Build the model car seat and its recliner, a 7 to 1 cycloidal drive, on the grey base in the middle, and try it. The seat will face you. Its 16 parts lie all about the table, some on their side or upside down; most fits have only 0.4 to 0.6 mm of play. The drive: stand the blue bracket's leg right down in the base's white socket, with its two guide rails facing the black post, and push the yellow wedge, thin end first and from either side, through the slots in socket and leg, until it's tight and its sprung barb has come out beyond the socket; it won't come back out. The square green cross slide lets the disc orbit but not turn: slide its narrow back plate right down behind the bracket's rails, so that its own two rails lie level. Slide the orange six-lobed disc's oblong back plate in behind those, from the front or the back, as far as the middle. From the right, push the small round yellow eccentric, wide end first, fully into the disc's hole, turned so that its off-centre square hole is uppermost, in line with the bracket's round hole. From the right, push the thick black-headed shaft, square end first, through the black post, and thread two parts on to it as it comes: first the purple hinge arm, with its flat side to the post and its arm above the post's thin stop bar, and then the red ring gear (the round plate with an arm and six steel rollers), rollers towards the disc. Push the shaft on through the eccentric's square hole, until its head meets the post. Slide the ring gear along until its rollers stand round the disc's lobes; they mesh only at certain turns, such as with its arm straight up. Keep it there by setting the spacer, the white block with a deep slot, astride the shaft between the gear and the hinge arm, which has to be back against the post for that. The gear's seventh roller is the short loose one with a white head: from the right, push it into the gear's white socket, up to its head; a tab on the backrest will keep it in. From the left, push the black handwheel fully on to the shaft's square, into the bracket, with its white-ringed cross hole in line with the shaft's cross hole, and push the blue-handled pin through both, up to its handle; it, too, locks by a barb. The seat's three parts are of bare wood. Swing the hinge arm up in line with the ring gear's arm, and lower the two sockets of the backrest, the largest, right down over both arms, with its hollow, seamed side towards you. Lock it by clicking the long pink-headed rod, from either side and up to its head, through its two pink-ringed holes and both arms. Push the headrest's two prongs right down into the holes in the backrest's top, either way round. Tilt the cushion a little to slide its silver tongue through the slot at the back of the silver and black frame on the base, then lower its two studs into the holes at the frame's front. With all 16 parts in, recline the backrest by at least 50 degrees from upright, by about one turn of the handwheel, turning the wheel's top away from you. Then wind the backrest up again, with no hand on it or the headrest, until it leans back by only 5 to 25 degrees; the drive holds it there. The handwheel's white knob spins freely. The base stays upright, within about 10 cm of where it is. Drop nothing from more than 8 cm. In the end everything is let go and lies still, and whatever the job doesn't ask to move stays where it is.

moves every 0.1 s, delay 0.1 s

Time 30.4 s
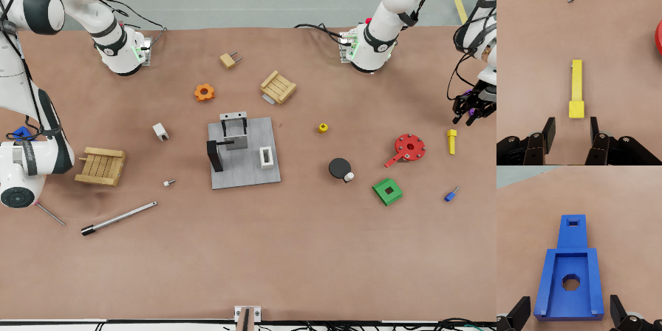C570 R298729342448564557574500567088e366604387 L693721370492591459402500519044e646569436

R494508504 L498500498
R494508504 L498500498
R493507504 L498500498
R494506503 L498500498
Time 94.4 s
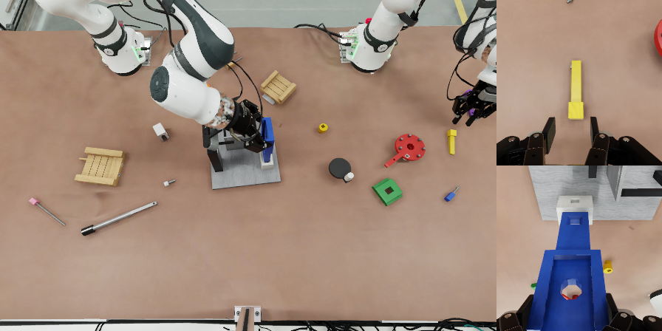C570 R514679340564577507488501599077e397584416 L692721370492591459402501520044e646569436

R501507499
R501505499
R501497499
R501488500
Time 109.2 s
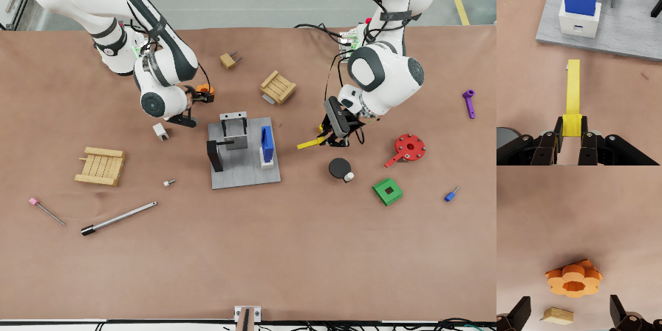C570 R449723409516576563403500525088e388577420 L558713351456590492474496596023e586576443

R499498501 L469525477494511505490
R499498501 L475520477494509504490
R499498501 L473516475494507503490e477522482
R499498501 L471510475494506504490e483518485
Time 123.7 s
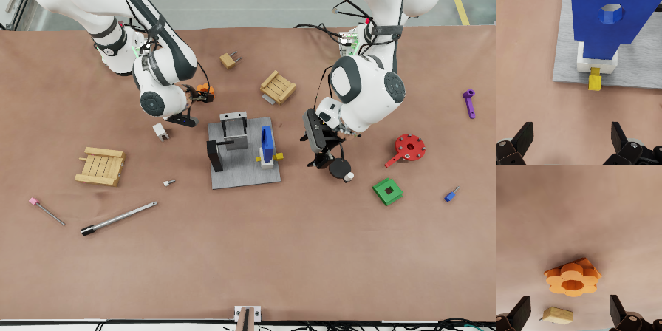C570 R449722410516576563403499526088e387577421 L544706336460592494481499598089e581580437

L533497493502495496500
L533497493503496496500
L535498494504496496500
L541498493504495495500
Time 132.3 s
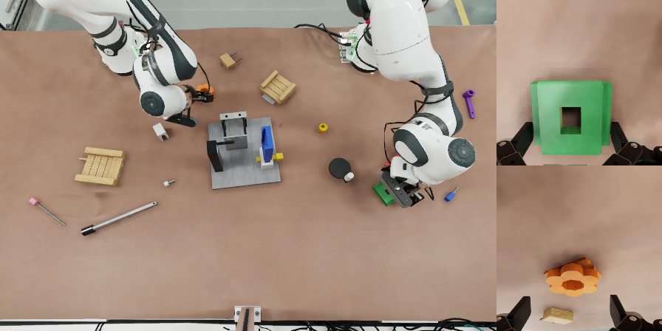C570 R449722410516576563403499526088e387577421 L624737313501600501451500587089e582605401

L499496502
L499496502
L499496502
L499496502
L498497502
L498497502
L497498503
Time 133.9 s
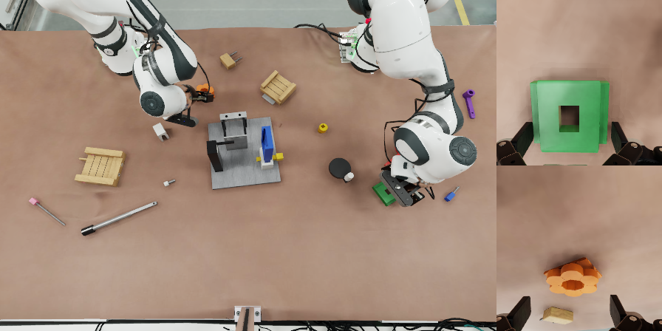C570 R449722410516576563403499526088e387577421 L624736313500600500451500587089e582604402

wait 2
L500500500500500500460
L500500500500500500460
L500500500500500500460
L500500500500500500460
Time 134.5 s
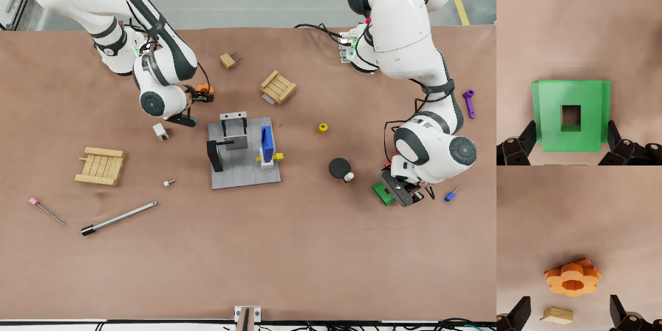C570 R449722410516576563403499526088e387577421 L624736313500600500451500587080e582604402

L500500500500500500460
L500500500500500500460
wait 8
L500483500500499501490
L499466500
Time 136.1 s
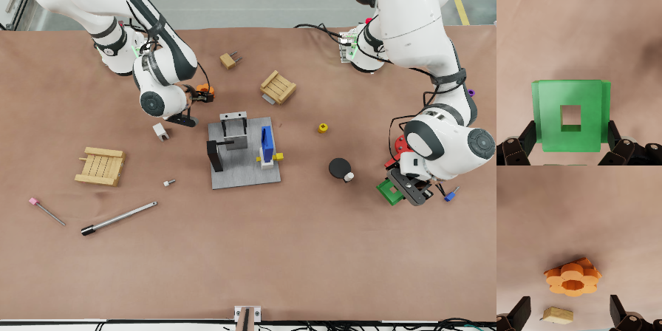C570 R449722410516576563403499526088e387577421 L622725312494600498442498582080e583598406

L488454508503477514490e528464518
L486455508504477514490e528465518
L482456508505477514490
L479456508506477514490
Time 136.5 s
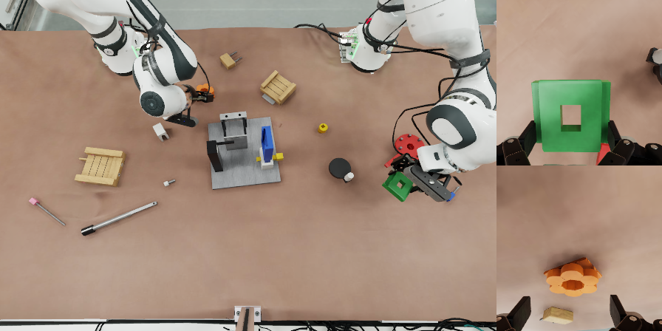C570 R449722410516576563403499526088e387577421 L619711312480598497426487565080e590589410

L475459508506477513490
L471462509507478513490
L467466509508478513490
L464468509508478514490
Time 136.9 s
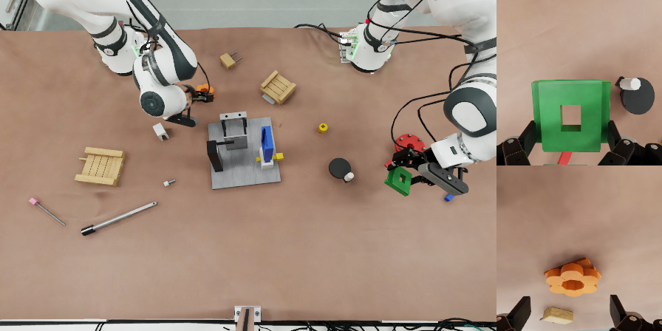C570 R449722410516576563403499526088e387577421 L611700314466594496415472545080e595582416

L463470507508478515490e520480520
L461471506508478516490e522481520
L459471506509478516490
L458471505509478517490
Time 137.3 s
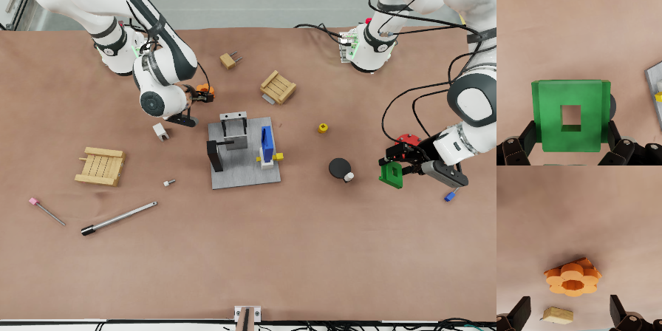C570 R449722410516576563403499526088e387577421 L601693317455589496413457522080e599577421

L457472505510478517490
L457473505511478517490
L458474505512479516490
L458474505512480516490
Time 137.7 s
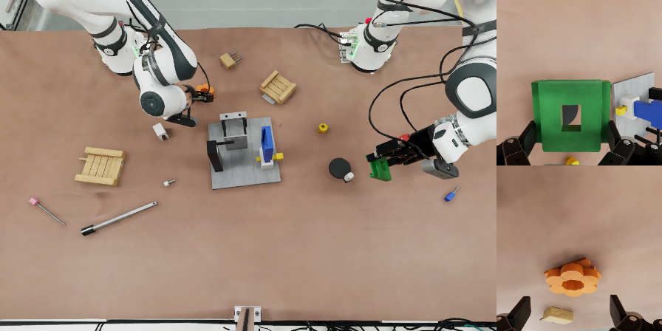C570 R449722410516576563403499526088e387577421 L588687320442582495418442498080e604574425

L458474504513481516490
L458475504513481517490
L458475503514481517490
L458476504515482517490
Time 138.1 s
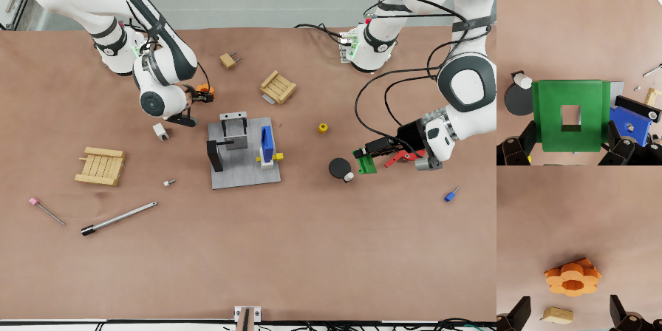C570 R449722410516576563403499526088e387577421 L576682323431573494431432474080e607571428

L458476504516483517490
L457476503516483517490e516494506
L457476503516484517490e514495505
L458476502517485517490
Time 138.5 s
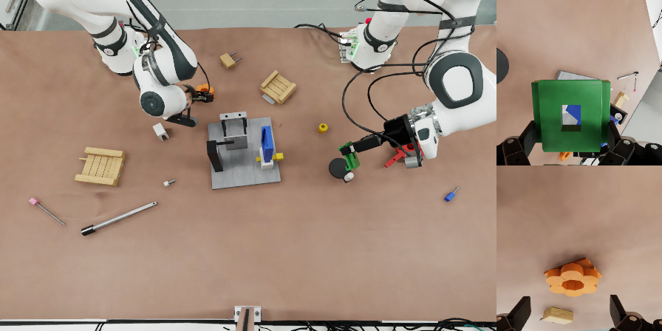C570 R449722410516576563403499526088e387577421 L563678326422562493449429451080e609570430

L460476501517485517490
L461476501518486517490
L461477501518487517490
L460477502519488517490
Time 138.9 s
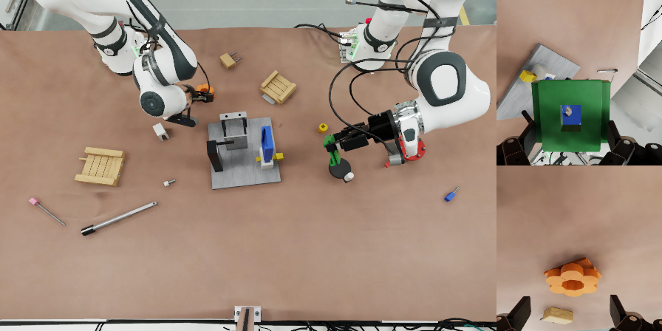C570 R449722410516576563403499526088e387577421 L550674329413549491469433432080e609570431

L460478502520489516490
L460478502520489516490
L460479502520490516490
L459480502521491516490
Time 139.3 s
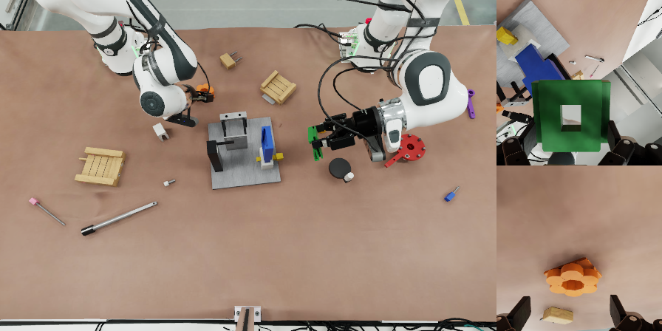C570 R449722410516576563403499526088e387577421 L538669331407536490487445417080e608570432

L459481503521492516490
L459483502521493516490
L459486501522494516490
L459488501522495515490
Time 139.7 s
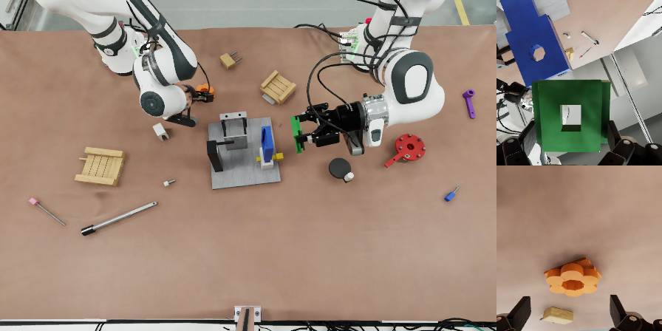C570 R449722410516576563403499526088e387577421 L526663335403521489502464407080e606570432

L458492500522497515490e477511489
L459495499521498514490
L470500495516498510490
L475505491512499507490
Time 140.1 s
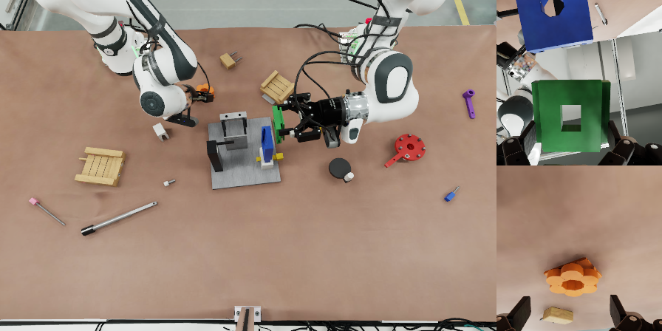C570 R449722410516576563403499526088e387577421 L513658339401507490509486401080e603571432

L478508489509499506490
L478508488508499505490
L480510488507499504490
L485513487505500502490
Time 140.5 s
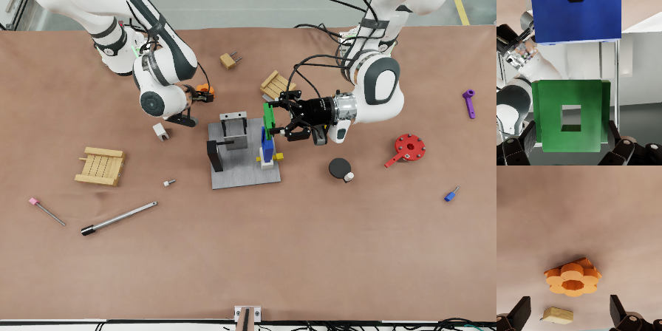C570 R449722410516576563403499526088e387577421 L508659341401501489511497401080e599573431

L490514486
L494515484
L495515484
L495515485
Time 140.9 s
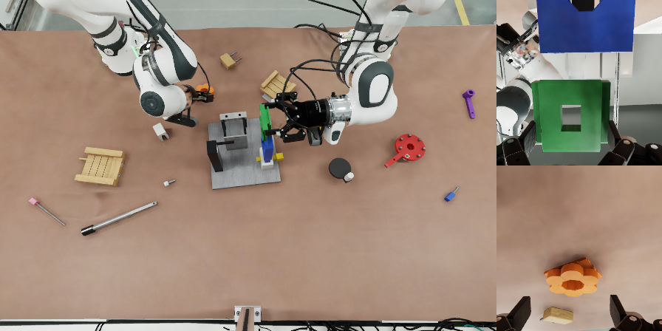C570 R449722410516576563403499526088e387577421 L506662341401501489511499401080e596574430

L495515486
L494513486
L494510486
L494507486
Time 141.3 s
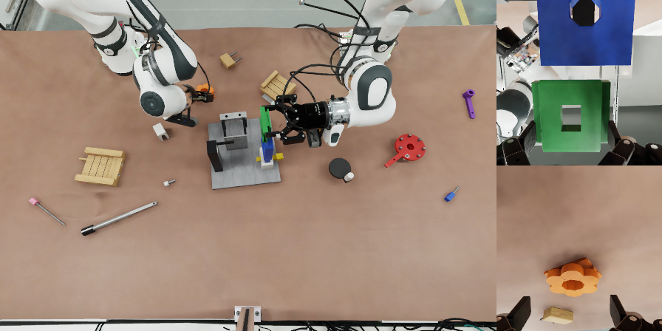C570 R449722410516576563403499526088e387577421 L506664341401501489511500401080e595576428

L495506486
L495505486
L496506488
L496506492
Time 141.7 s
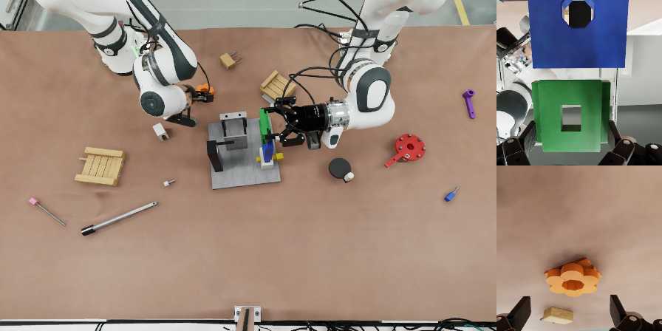C570 R449722410516576563403499526088e387577421 L505665339401500489511500401080e593577427

L497504496
hold
L500498500
L502496501
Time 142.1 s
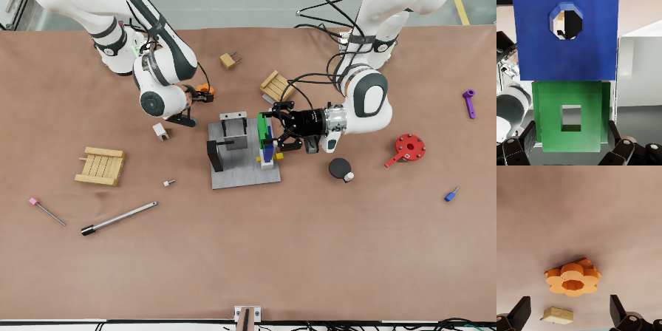C570 R449722410516576563403499526088e387577421 L504667337401501489511500401080e591579426

L502496501
L502497501
L502497502
L502497502
L502497502
L502497502
L502497502
L502498502
L501501501
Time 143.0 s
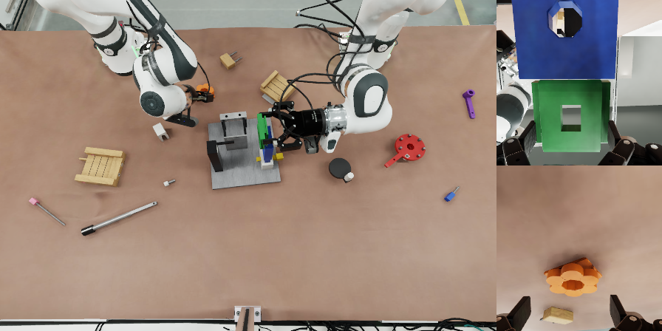C570 R449722410516576563403499526088e387577421 L504666337401500489511500401080e591579426

L501502502
L501503502
L501502501
L500502501
L500502501
L500502501
L500502501
L500502501
hold
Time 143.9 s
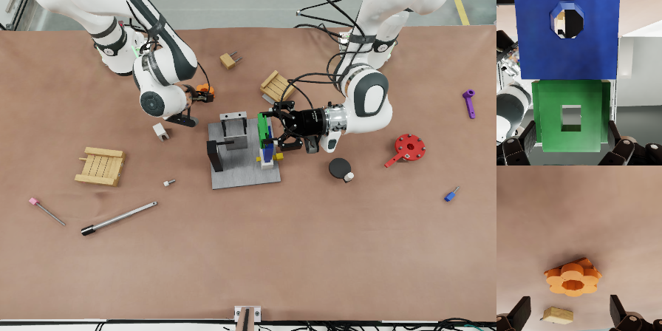C570 R449722410516576563403499526088e387577421 L504667337401501489511501401080e591578426

hold
L499501500
L499502500
L499504500
L499505500
L499506500
L499507500
L499507499
L499508499
L498508499
L498509499
L498509498
L498509498
L498508498
L499508498
L499508498
L499507497
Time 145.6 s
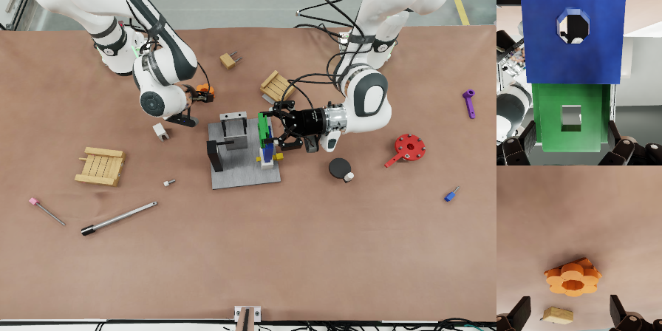C570 R449722410516576563403499526088e387577421 L505667338401500489511502401080e591579426

L499507497
L498507497
L498508497
L499508497
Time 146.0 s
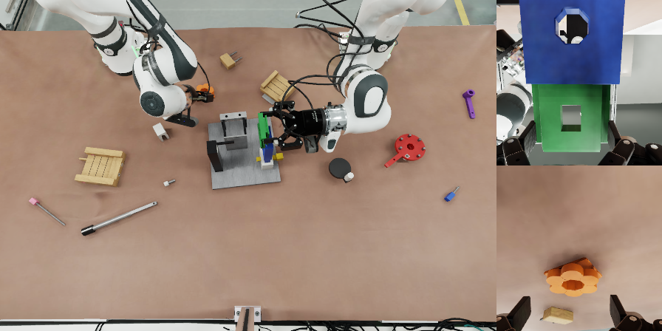C570 R449722410516576563403499526088e387577421 L505667338401499489511501401080e590579425

L499508498
L500508499
L499502500
L499493500
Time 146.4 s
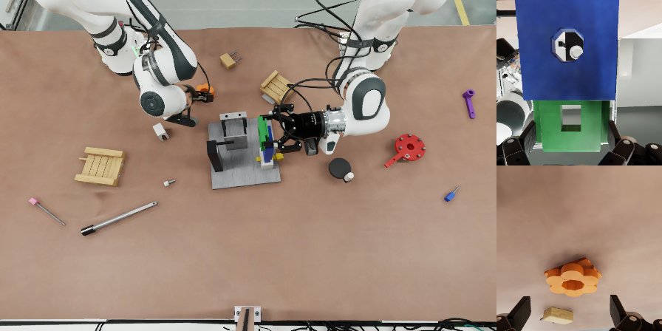C570 R449722410516576563403499526088e387577421 L505672337401501489511500401080e589581424

L499488500
L500488500
L500489500
L500489500
L500489500
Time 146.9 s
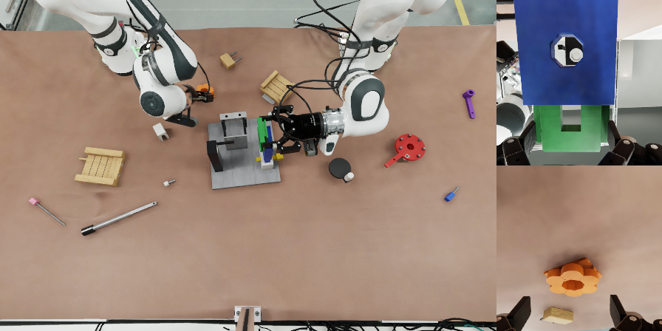C570 R449722410516576563403499526088e387577421 L504672337401502489511500401080e588581424

L500490500
L501491501
L500494501
L501497501
